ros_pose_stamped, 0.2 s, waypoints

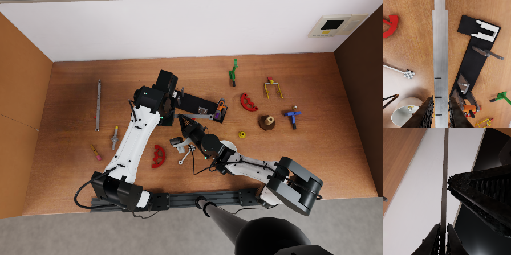R 310 80 234, 81 58 -6, -16 32 93, 5. L 317 131 235, 21 -5 -98, 97 -12 21, 13. Camera 29 56 949, 31 -2 -95, -5 -100 0
right_pose: {position: {x: 0.3096, y: 0.0798, z: 0.2344}, orientation: {x: 0.213, y: 0.697, z: 0.543, w: 0.417}}
right_gripper: {position: 0.0048}
left_pose: {position: {x: 0.3173, y: 0.1307, z: 0.2347}, orientation: {x: 0.746, y: 0.657, z: 0.062, w: 0.089}}
left_gripper: {position: 0.0129}

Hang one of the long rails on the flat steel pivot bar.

right_pose: {position: {x: 0.3111, y: 0.0800, z: 0.2336}, orientation: {x: 0.217, y: 0.695, z: 0.543, w: 0.418}}
right_gripper: {position: 0.0000}
left_pose: {position: {x: 0.3126, y: 0.1326, z: 0.2463}, orientation: {x: 0.746, y: 0.658, z: 0.061, w: 0.087}}
left_gripper: {position: 0.0395}
